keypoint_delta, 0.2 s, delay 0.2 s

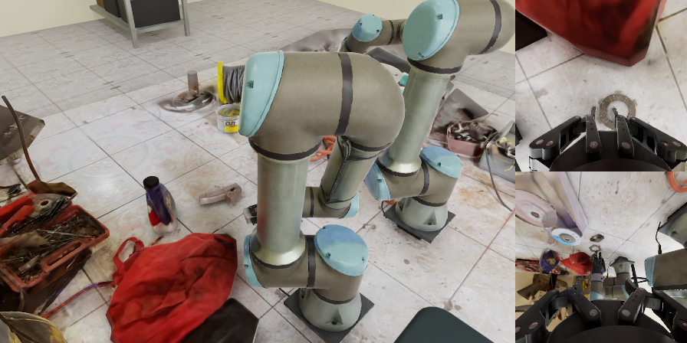R 214 586 1006, -36 55 -75, 90 0 -43, 87. L 53 861 735, 0 100 -1, -33 1 94, 36. Camera 884, 0 62 79, 100 -1 0

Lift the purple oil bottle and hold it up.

R500500500496500502504500498 L460395511485500540513500461
